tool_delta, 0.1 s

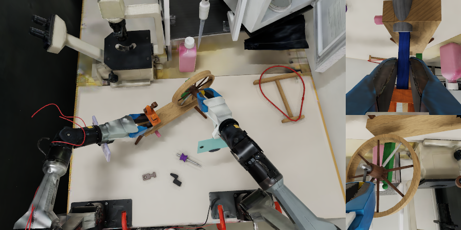R 96 757 328, -28 64 72, -95 -11 -28, 10. L -93 827 258, 69 64 35, -49 5 87, 15. Camera 984, -1 95 32, 100 1 0

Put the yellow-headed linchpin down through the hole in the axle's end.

R504499504501500500490 L500500500500500500485
